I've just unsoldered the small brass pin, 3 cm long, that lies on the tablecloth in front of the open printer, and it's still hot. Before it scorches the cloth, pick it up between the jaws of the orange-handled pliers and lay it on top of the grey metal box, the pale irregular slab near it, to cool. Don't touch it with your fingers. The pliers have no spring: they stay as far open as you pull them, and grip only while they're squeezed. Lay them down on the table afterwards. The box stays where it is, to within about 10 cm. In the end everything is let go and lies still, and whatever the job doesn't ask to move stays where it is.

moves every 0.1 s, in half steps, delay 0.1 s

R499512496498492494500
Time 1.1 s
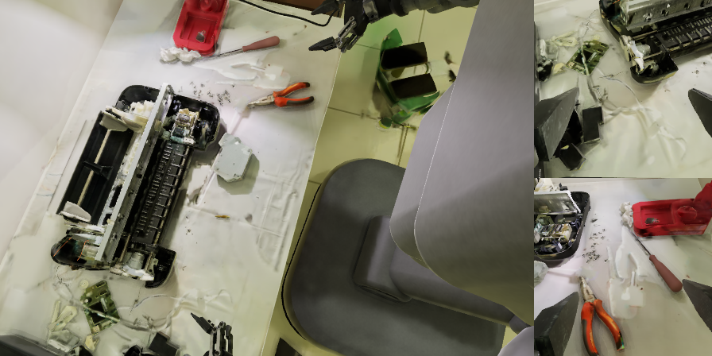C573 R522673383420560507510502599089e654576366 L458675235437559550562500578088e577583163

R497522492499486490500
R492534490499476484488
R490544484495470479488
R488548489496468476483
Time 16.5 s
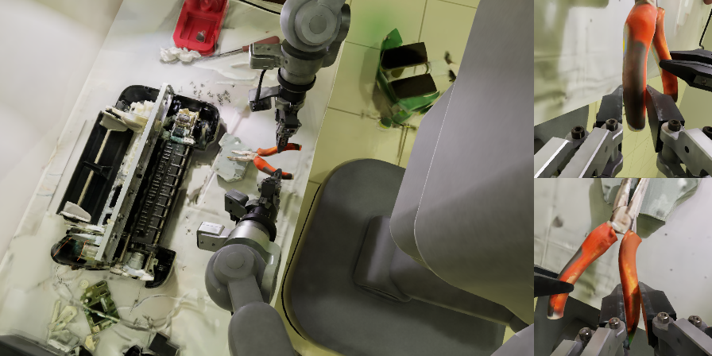C573 R505696326485592463490536593015e563576412 L507696313522563575504423564019e514610179

R501478508e490474508 L489466487499502503517
R497494511 L491478473499500503506
R500504513 L489484466
R500504513 L489486468e477464476
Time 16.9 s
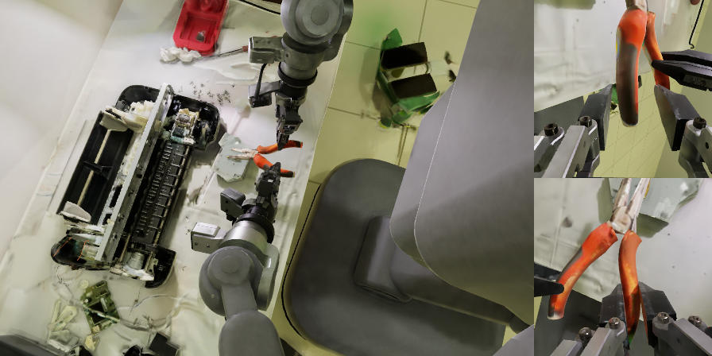C573 R506692326485592463489536593015e562573413 L505690311522562575505422563036e510605176

R499504511 L490488472e472464480
R499504511e485486501 L492492475
R499504509e484484501 L494494481
R499502504 L492496482
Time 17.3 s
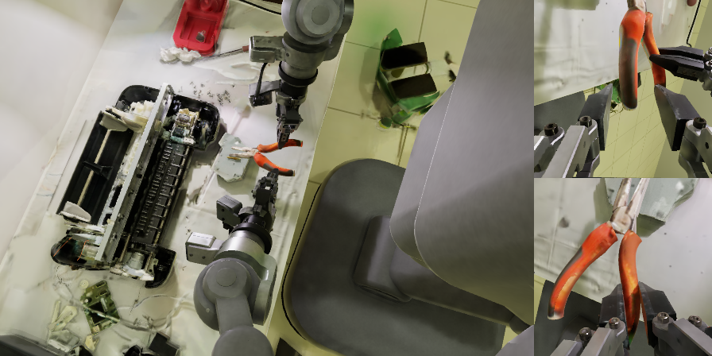C573 R506693327485592464490535593015e561572413 L504686307521562575505422563036e507599172

L492498482
L490496482e480476492
L492496482e478474491
Re483486499 L492500484
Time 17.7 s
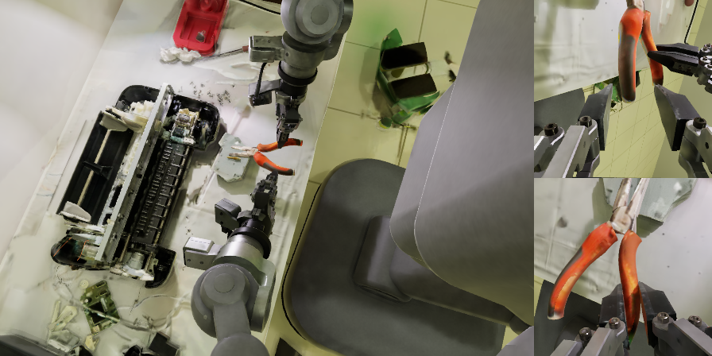C573 R506693327485592464490535593015e560571413 L503684305521562575505422563036e506597170

Re485488501 L496504489
L495506491
L495506491
L493506492
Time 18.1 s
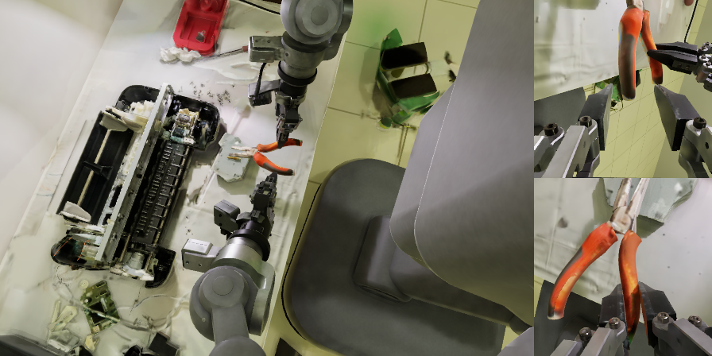C573 R506693327485592463490535593015e558570413 L503684305522562575505422563036e504595170

L493506492
L496506493
L498506494
L499504496
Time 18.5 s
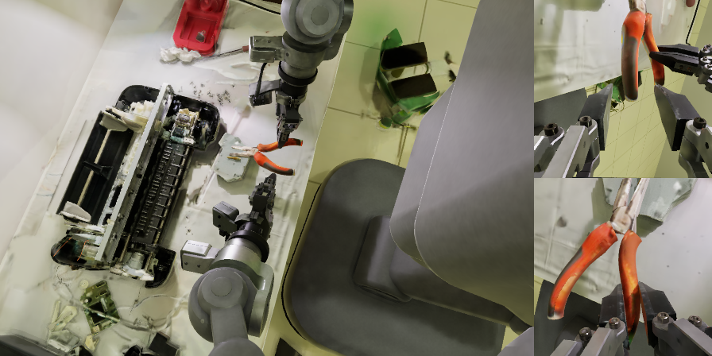C573 R506693327485592464490535593015e558570413 L503684304521563575505423563036e504595169

hold
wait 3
R494508483502500506490 L490482478500502500505
R491516467504500513490 L483464455500502500505
R502512468503498509490 L481468468
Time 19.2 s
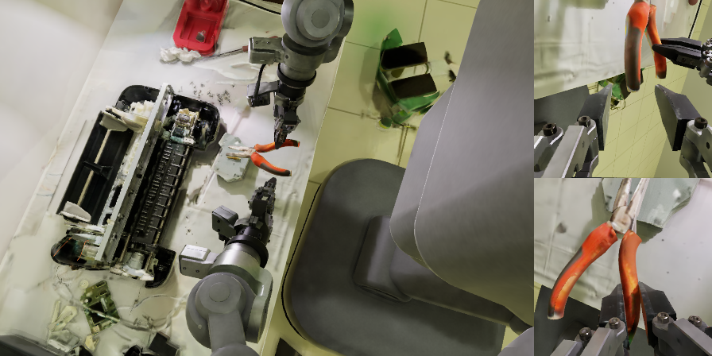C573 R504694326482592465489533594015e557571412 L502683300522563574505423564038e504592168

R506516462501498510490 L485464473500500500508
R492522456506500517490 L484456463502500499507
R499528441506498517490 L473450450501500502505
R502528438504498518490 L477450451503500501508e494428470
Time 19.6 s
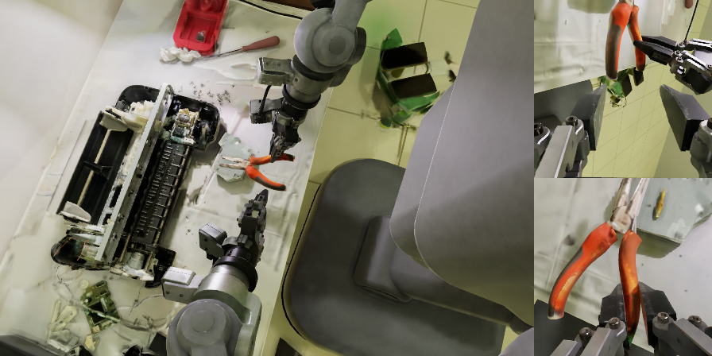C573 R501698317470590469485528595015e554579408 L498675290522564574505424564047e504580161

R501530441504500518490e495564466 L477448451503500501507e495426472
R501532445506500517490e496568461 L478454448500500500506
R501534453504500513490 L480452452500500500509
R501538466503500509490 L478450453500500500507
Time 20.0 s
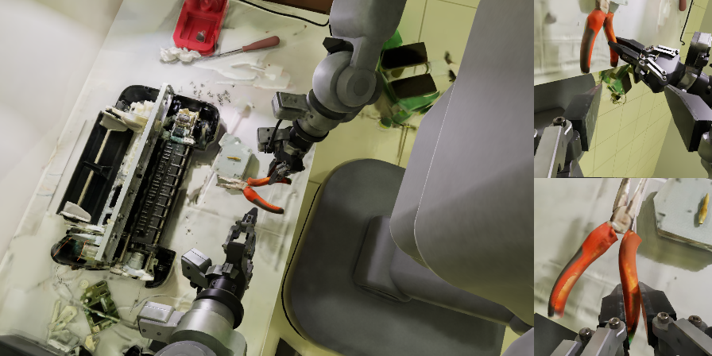C573 R500703307458587472481522596015e552589402 L493666279522563574505423564055e504566156

R501540477503500509490 L477452451501502502505
R504544486 L485470473
R506548494 L494488494
R503538501 L502494506
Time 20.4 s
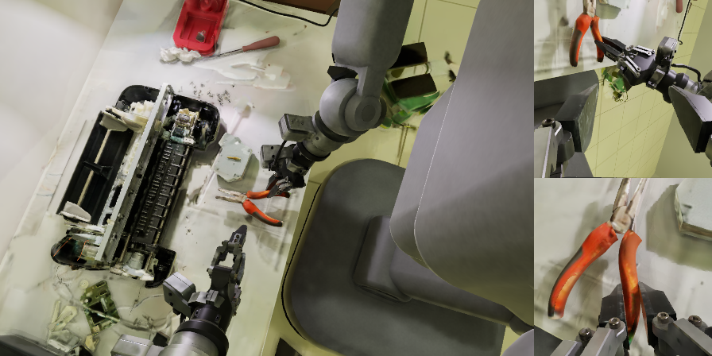C573 R500710304455585473481520596015e550595397 L490661272521564574506424564060e506558153

R503524501 L501496504
R502512499500500500514e511510496 L501496504
R504504499500500500513e510508499 L501496504
R505504503501500497511 L501496504
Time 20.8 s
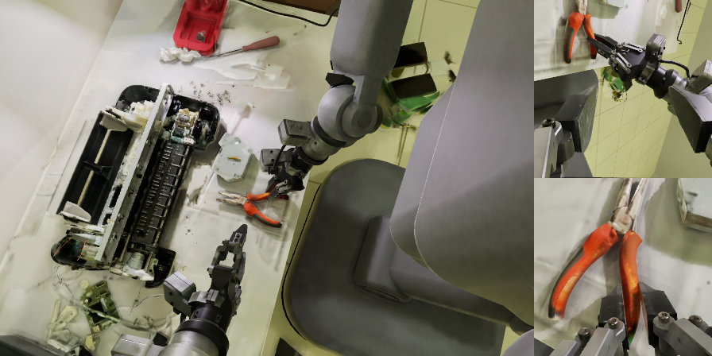C573 R499714304455585473480520596020e550598396 L490660273522564574506423564060e506558153

R503502503
hold
hold
hold
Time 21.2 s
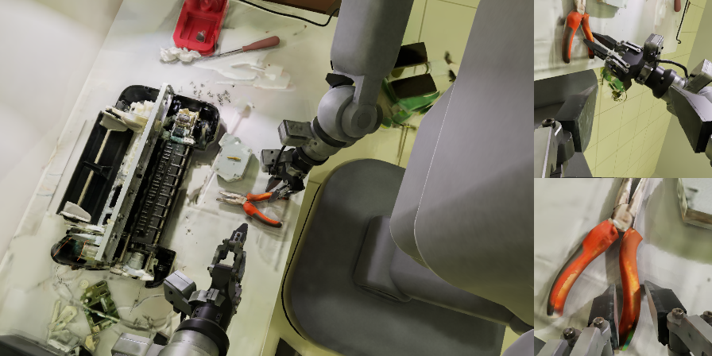C573 R500714304455585473481520596027e551598396 L490660273522563574506423564060e506558153

R508488506
R514474510
R517452513500500500511
R517440513500500500511
R514446510498500501508e528476527
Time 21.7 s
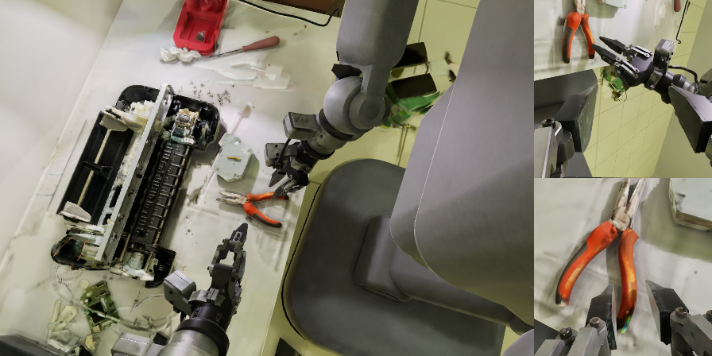C573 R503706306455585473481520596035e554594399 L490660273522563574506423564060e506558153

R508456506500500500525e526482521
R504462507500500500523
R503464501498500501518
R499470504500500500506
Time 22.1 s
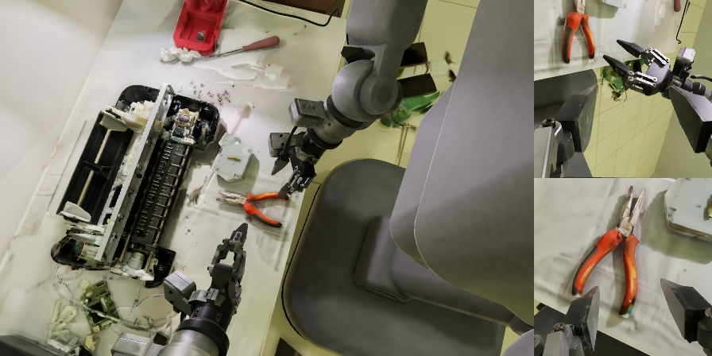C573 R504699307455585473480520596059e557591403 L490660273522563574506423564060e506558153

R499476503
R499480503
R501484504
R501486504
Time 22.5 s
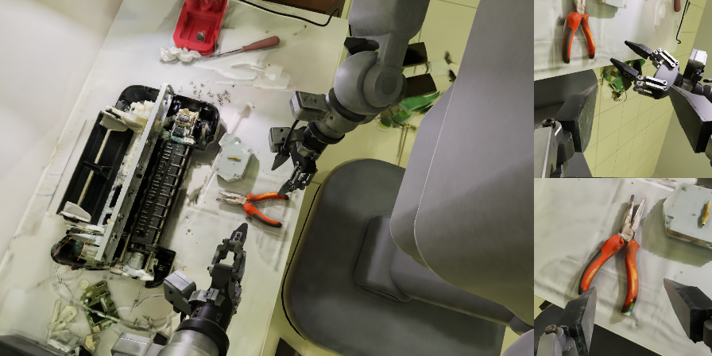C573 R504695307455585473480520596060e558589405 L490660273522563574506423564060e506558153

R499486504 Le492492503
R499486504 Le491492503
R499490504
R499496503
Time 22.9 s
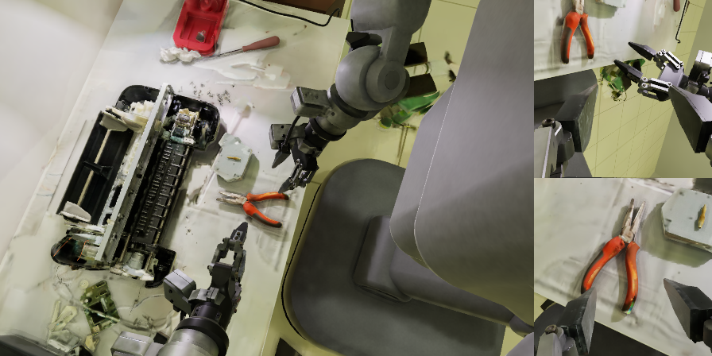C573 R504692307455585473480520596060e558587405 L490660273522563574506423564060e505557153

hold
hold
hold
hold
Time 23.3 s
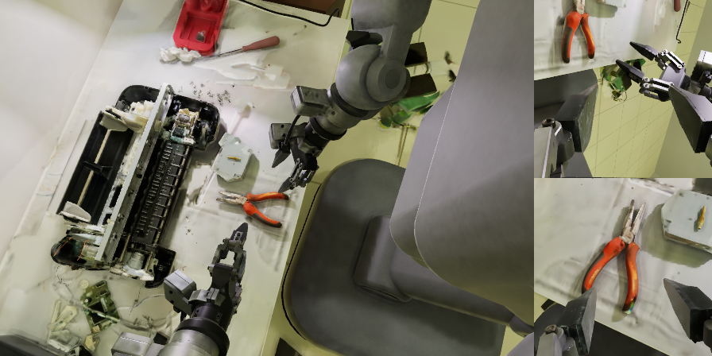C573 R504692307455585473480520596060e558587406 L490660273522563574506423564060e505557153

hold
hold
hold
hold
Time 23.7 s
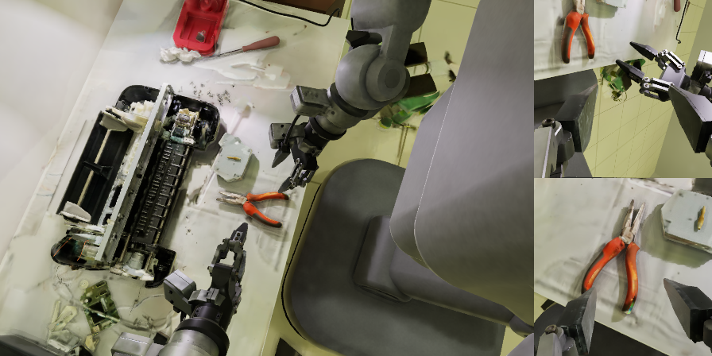C573 R504692308455585473480520596060e558587406 L490660273522563574506423564060e505557154

hold
hold
hold
hold
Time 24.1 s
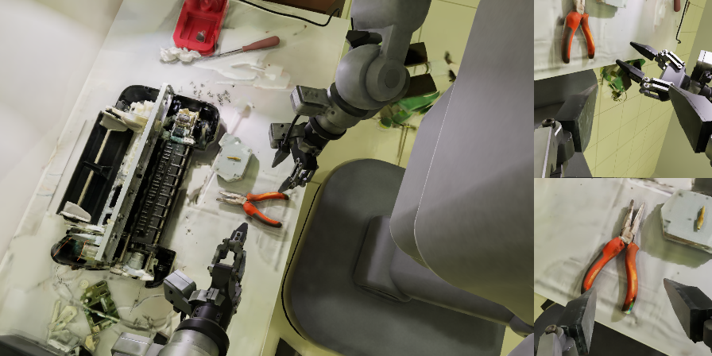C573 R504692308455585473480520596060e558587406 L490660273522563574506423564060e505557154

hold
hold
hold
hold
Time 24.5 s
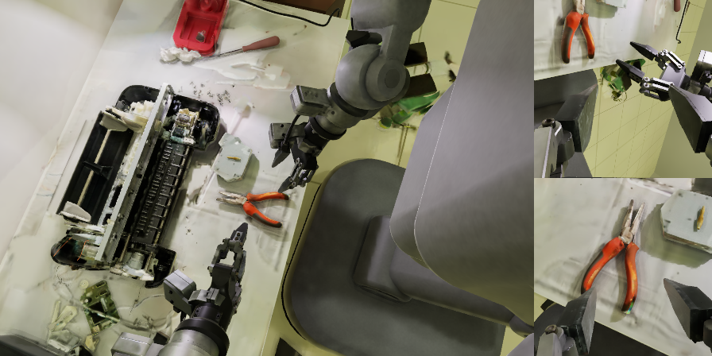C573 R504692308455585473480520596060e558587406 L490660273522563574506423564060e505557154

done
